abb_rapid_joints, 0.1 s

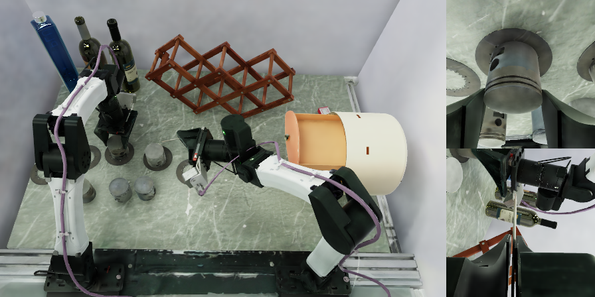R joints 40 96 55 20 -36 -106, 333 62 206, 21 94 -28, 0 29 96, 2. L joints -5 131 111 -71 -1 6, 404 285 58, -1 0 -100, -17 -99 0, 57. Camera -150 -23 944, 52 -3 -85, 0 -100 4
T_ROB_R: MoveAbsJ [39.6,95.7,54.9,20.2,-36.4,-106.1], vmax, fine, tool0;
T_ROB_R: g_MoveTo 2.2;
T_ROB_L: MoveAbsJ [-4.6,130.8,111.1,-71.2,-0.6,5.8], vmax, fine, tool0;
T_ROB_L: g_MoveTo 57.4;

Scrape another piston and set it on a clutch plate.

T_ROB_R: g_MoveTo 0.0;
T_ROB_L: MoveAbsJ [-4.7,130.1,115.5,-76.4,-0.6,5.8], vmax, fine, tool0;
T_ROB_L: g_MoveTo 16.4;
